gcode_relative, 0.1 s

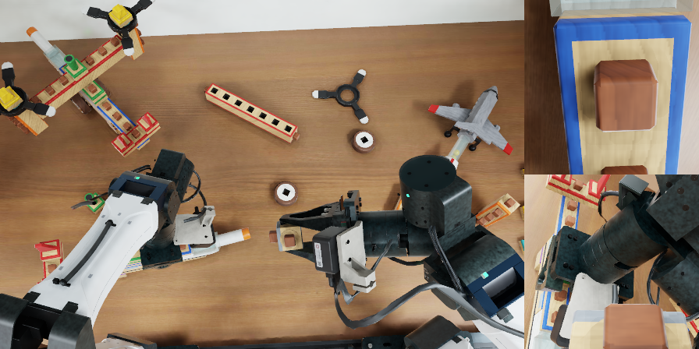R 162 -15 331, 9 95 -31, 85 9 52, 31. L 203 216 91, -6 20 -98, -98 -19 2, 57. Camera 30 27 893, 36 -1 -93, -5 -100 -1

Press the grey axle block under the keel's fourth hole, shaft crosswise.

T1 G91 G1 X0.0 Y0.0 Z0.0 A0.0 B0.0 C0.0 S0.0
T2 G91 G1 X0.7 Y0.2 Z-3.5 A-0.1 B-0.3 C0.0 S57.1
